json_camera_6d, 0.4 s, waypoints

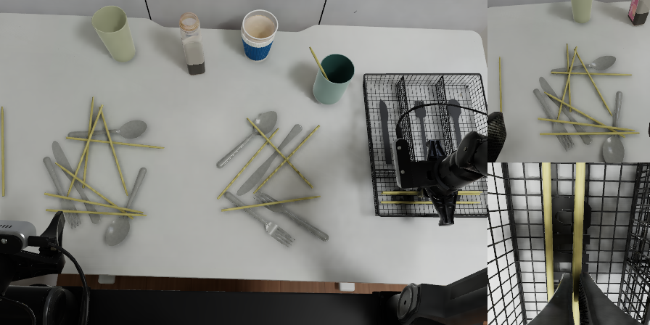R 366 59 858, -1 32 95, -1 -95 32, 4. L -309 79 579, 0 -59 81, 100 5 4, 100. Camera 845, 2 -33 -94
{"right": {"position": [0.366, 0.059, 0.858], "rotation": [-1.000, 0.005, -0.013, -0.009, -0.949, 0.316], "gripper": 0.004}, "left": {"position": [-0.309, 0.079, 0.579], "rotation": [0.066, -0.804, -0.591, 0.998, 0.052, 0.042], "gripper": 0.100}}

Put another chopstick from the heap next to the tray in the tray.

{"right": {"position": [0.365, 0.068, 0.862], "rotation": [-1.000, -0.014, -0.021, 0.006, -0.941, 0.339], "gripper": 0.016}, "left": {"position": [-0.309, 0.079, 0.579], "rotation": [0.066, -0.804, -0.591, 0.998, 0.052, 0.041], "gripper": 0.100}}
